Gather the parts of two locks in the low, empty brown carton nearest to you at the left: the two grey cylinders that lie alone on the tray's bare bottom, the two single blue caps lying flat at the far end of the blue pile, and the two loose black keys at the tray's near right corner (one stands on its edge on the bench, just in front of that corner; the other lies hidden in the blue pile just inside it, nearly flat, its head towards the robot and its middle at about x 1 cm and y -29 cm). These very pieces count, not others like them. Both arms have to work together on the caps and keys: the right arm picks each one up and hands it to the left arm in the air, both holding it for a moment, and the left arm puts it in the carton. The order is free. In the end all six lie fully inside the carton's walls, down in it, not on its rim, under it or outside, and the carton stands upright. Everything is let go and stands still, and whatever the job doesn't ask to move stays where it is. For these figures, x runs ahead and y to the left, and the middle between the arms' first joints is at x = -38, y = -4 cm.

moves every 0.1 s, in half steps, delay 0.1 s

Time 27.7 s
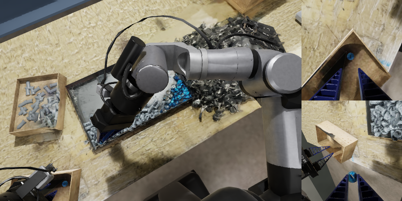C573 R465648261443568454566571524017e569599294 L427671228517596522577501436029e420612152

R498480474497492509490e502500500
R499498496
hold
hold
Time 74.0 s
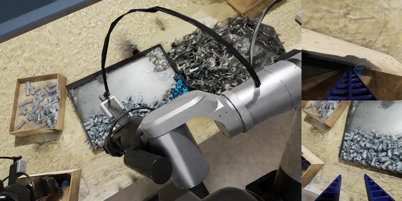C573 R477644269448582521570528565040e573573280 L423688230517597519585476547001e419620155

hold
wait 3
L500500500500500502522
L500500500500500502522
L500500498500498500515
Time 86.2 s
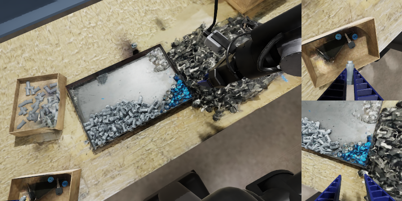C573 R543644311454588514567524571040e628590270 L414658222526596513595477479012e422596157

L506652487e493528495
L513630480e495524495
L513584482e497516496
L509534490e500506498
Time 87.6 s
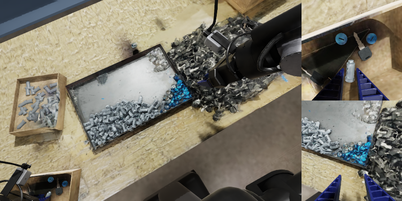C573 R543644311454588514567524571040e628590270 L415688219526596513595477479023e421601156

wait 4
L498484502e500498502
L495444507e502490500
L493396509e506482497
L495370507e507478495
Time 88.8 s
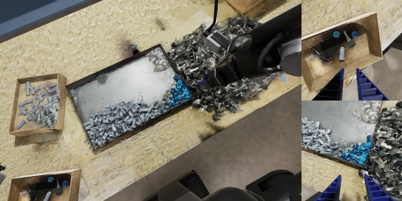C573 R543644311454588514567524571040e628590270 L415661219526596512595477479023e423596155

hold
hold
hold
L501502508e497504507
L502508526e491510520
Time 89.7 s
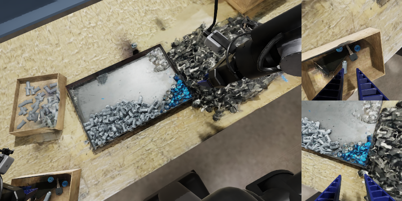C573 R543644311454588514567524571040e628590270 L417664232524596514596479480023e420600165

L552534639507498505500e492538607
L572532650509498505500e504538617
L594528656511498504500e517536623
L612524655511500504500e532532626
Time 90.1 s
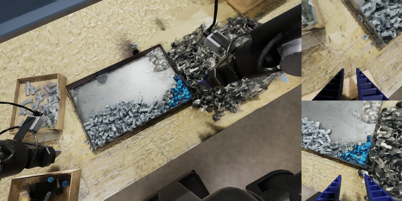C573 R543644311454588514567524571040e628590270 L429672261520596519597483482023e419608187

L629518648513500504500e546528624
L641514636514500502500e556524616
L650508620514502500500e567522606
L654506604512502500500e573518597
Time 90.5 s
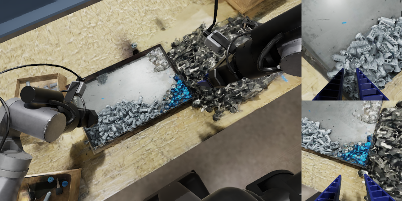C573 R543644311454588514567524571040e628590270 L456676290518594528597487482023e429614211

L649502586512502500500e573512581
L635500566512502498500e568510564
L611498546510502498500e557508547
L584498530508502499500e544506533
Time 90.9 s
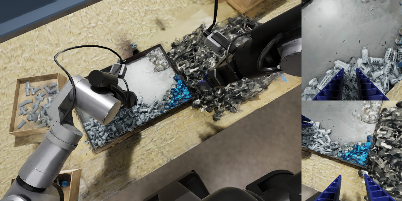C573 R543644311454588514567524571040e628590270 L485676306519592535597488480023e442616227

L550498518e528502520
L520500509e512500508
L503500504
hold
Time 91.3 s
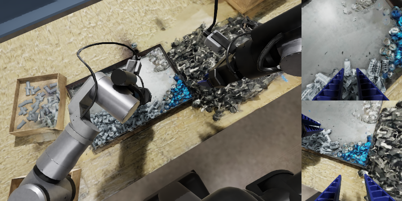C573 R543644311454588514567524571040e628590270 L494676310520591538597488479023e448617231

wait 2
L500528502e498516500
L498580500500504500500e497544496
L501600492498506498500e497552494
L501560492e497530496
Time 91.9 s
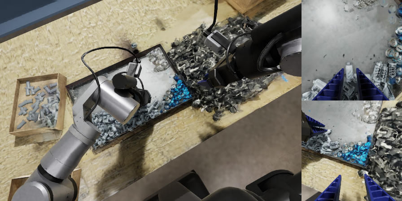C573 R543644311454588514567524571040e628590270 L494685310520590538597488477023e448621230

L502514498
hold
hold
hold
L500500500500502500477
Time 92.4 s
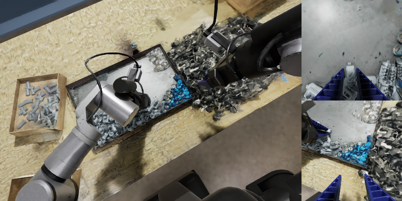C573 R543644311454588514567524571040e628590270 L494690309521590537596487477023e447624230

L500500500500502500477
L500502500500500500487
L500502500500500500487
L500500500500500500487
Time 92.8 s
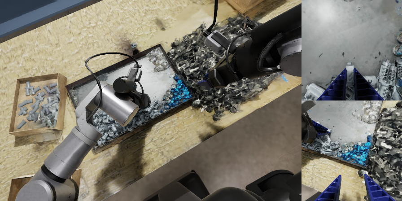C573 R543644311454588514567524571040e628590270 L494690310521590537596488476013e447623230

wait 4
L501474504e505486503
L504420510e510458509
L506400511e512450510
L504440510e507470505
L500488502
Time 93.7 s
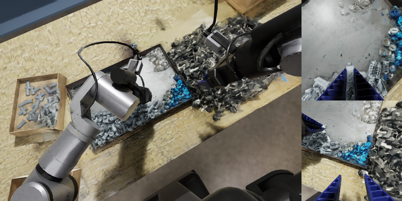C573 R543644311454588514567524571040e628590270 L495677311521590537596487475013e449618231

hold
hold
hold
L491500497500498500490e495498497
L466496494498494500490e482494489
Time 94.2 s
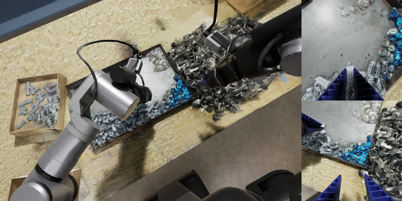C573 R543644311454588514567524571040e628590270 L495676311521590537596487476013e448617231

L433494485498490502490e465490475
L400494472497484505490e449486462
L377494458495480505490e438484448
L360492443492476503490e432480433
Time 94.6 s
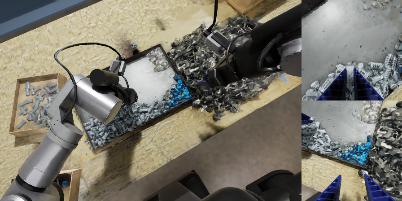C573 R543644311454588514567524571040e628590270 L479674307516591538598489485013e441614225

L349492424490474504490e429476419
L344492407491472506490e433474406
L347492390489470506490e439472393
L355494373487468504490e448470385
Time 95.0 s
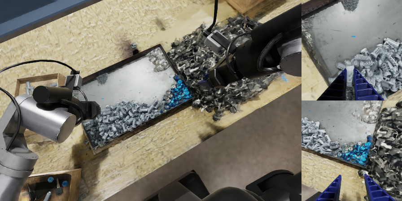C573 R543644311454588514567524571040e628590270 L448672291506594534600492505013e427609207

L367494362487468504490e459470381
L384492353487468504490e473470379
L404492354486470502490e486470381
L421492357488472502490e497470389
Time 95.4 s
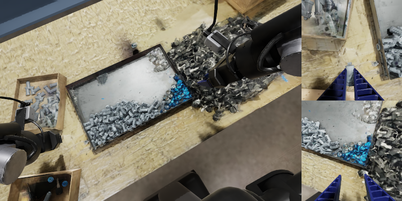C573 R543644311454588514567524571040e628590270 L421669263496596526596496528013e419603183

L441494366488474500490e505474398
L457494381490476500490e512478415
L471496403492480499490e515482431
L483498426492486499490e514486449
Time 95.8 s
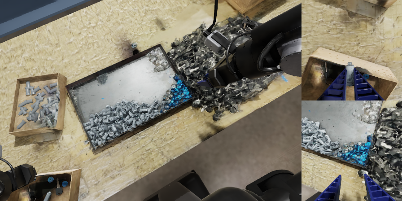C573 R543644311454588514567524571040e628590270 L409667237492598518589499545013e420598164

L493500457494492499490e507492472
L497500484e504498487
hold
hold
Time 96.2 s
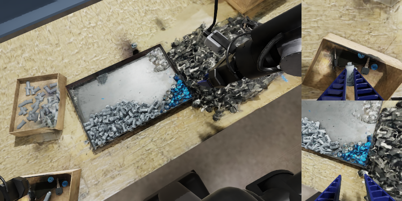C573 R543644311454588514567524571040e628590270 L408667230491599515587500550013e422596158

hold
hold
L496526503e498506500
L491584508500498502490e491522510
L495630507e486536515
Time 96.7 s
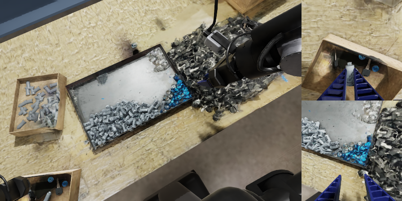C573 R543644311454588514567524571040e628590270 L407671231490598515586501550013e421597159

L507614495497502496490e488534510
L507554495e494516503
L500512500
hold
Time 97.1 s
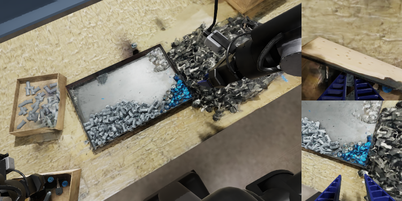C573 R543644311454588514567524571040e628590270 L407689230492599514587500550013e419602161

hold
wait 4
L500500502500500500514
L500500502500500500510
L500500500500500500508
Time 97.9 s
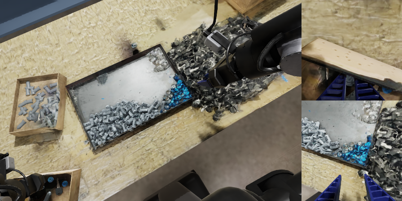C573 R543644311454588514567524571040e628590270 L407689231491599515587500550019e419602161

hold
hold
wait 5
L496470503e502492498
L493404505500498502500e507476495
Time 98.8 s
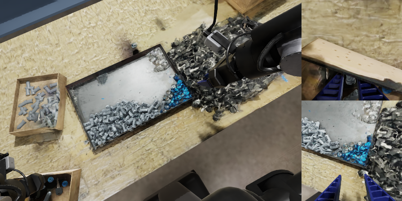C573 R543644311454588514567524571040e628590270 L407688231492599514587500550023e420601161

L495352505e512466490
L503372504504502501500e511472492
L503440504e505488495
L502486500
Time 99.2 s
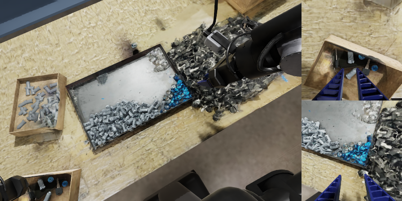C573 R543644311454588514567524571040e628590270 L407666231491598515587500550023e421597159

hold
hold
hold
hold
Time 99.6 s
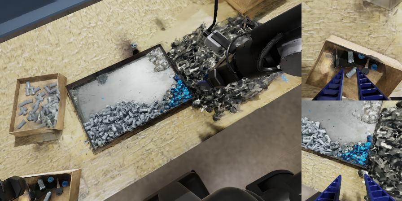C573 R543644311454588514567524571040e628590270 L407665231491598515587500550023e421596159

hold
hold
hold
hold
